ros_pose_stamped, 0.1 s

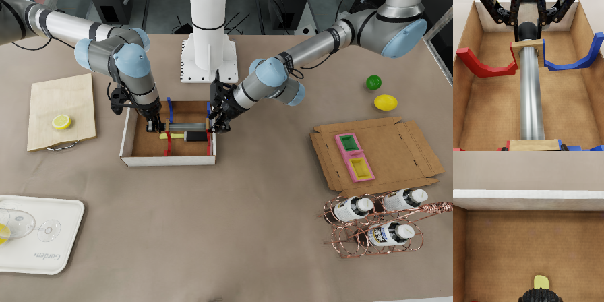R 409 -194 87, 0 0 -100, -100 1 0, 35. L 411 -2 102, -1 -57 -82, -100 2 0, 54. Camera 855 -9 799, -43 7 -90, 6 100 5
right_pose: {position: {x: 0.4093, y: -0.1940, z: 0.0874}, orientation: {x: 0.703, y: -0.712, z: 0.002, w: 0.001}}
right_gripper: {position: 0.0347}
left_pose: {position: {x: 0.4115, y: -0.0023, z: 0.1022}, orientation: {x: 0.669, y: -0.681, z: 0.207, w: 0.214}}
left_gripper: {position: 0.0539}

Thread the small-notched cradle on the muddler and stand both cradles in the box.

right_pose: {position: {x: 0.4086, y: -0.1891, z: 0.0841}, orientation: {x: 0.703, y: -0.711, z: 0.002, w: 0.001}}
right_gripper: {position: 0.0000}
left_pose: {position: {x: 0.4109, y: -0.0112, z: 0.0995}, orientation: {x: 0.668, y: -0.681, z: 0.208, w: 0.215}}
left_gripper: {position: 0.0137}
